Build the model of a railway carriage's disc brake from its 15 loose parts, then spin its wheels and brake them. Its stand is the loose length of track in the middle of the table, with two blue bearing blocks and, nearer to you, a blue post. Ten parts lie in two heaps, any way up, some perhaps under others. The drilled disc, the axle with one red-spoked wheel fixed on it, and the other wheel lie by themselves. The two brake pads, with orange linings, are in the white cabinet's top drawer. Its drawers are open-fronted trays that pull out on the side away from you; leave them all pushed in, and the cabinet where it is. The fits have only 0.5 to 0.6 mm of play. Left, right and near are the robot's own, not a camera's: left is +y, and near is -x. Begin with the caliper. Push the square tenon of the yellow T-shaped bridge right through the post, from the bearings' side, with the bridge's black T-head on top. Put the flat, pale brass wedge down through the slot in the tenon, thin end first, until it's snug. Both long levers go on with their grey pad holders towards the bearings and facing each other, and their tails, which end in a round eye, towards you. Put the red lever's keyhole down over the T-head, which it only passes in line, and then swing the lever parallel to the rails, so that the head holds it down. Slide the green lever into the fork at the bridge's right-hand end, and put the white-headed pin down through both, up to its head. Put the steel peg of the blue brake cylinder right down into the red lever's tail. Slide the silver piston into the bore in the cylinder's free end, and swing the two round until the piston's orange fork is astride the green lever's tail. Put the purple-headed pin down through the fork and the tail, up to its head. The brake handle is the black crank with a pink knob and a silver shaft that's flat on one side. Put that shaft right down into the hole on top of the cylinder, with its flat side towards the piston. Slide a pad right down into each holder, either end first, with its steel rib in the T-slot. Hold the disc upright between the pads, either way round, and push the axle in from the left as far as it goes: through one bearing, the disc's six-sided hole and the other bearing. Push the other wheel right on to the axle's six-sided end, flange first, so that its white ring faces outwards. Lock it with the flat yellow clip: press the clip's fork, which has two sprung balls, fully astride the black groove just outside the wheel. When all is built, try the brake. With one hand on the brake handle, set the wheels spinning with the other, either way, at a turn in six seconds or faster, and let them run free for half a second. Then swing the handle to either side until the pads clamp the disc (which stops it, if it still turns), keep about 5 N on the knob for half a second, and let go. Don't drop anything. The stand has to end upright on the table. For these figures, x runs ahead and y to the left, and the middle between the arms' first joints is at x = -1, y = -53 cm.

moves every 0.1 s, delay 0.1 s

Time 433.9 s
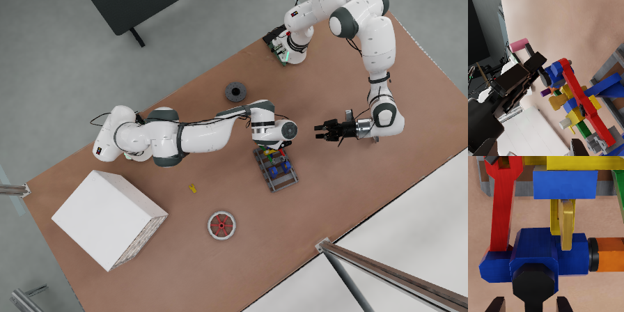C580 R542835343490595529408502461040e436734304 L594809331407537499534584458056e612718419

R493468490500499502500
R487461484500498503500
R474458472502497505500
R462458462503495506500
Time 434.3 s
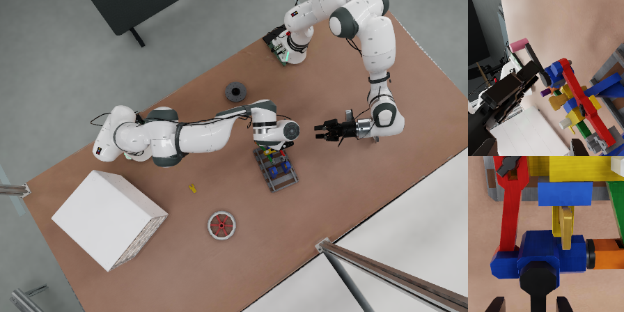C580 R543828339489595528408501462040e435733303 L594809331407537499534584458056e612718419

R446464452506493507500
R433469449509492508500
R423474447510491509500
R418476448511491509500
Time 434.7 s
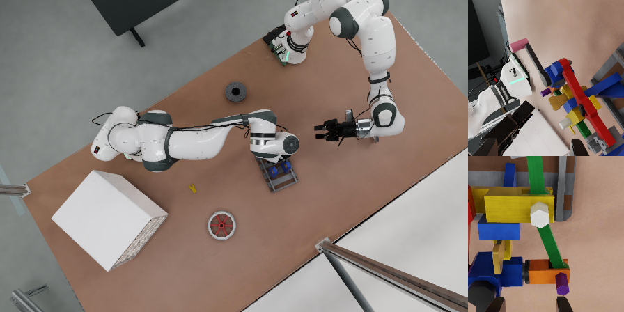C580 R529821318480593530411495455040e427726297 L594809331407537499534584458056e612718419

R417476450511491508461
R418476453511491508461
R419475454511491508463
R421475454512491507481
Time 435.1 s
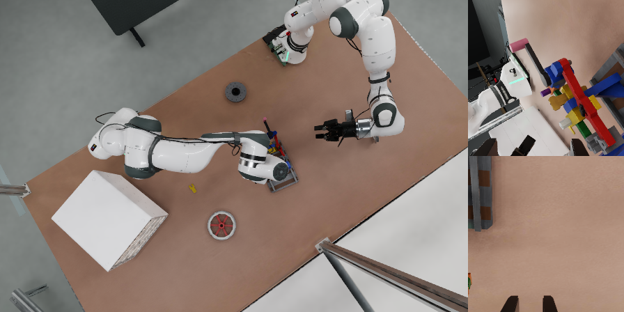C580 R511818300470589534415491449004e419720291 L594809331407537499534584458056e612718419

R423475454512492507500
R424476453513493507500
R425476454513493506500
R426476454513493506500
